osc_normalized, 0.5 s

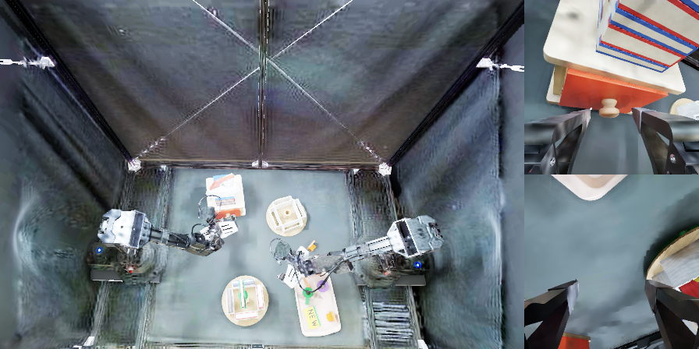R -47 -93 85, 6 48 -87, -86 47 21, 61. L 156 133 69, 74 -20 -64, 13 -89 43, 46. Camera -224 9 1256, 44 -1 -90, 1 -100 2

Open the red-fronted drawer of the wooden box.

[0.000, 0.000, 0.000, 0.000, 0.000, 0.000, -1.00, -0.004, 0.001, -0.001, -0.002, 0.010, -0.011, 0.97]
